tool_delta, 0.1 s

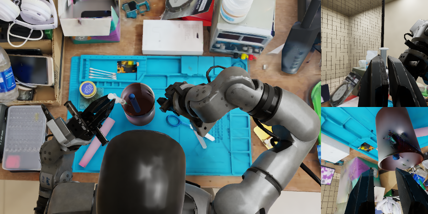R 9 804 238, -45 83 33, -65 -5 -76, 25. L -98 724 206, 68 -52 51, 60 -1 -80, 6. Camera 955, 0 97 26, 100 0 0

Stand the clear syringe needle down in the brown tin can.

R500500500500500500501 L465500493499491501496
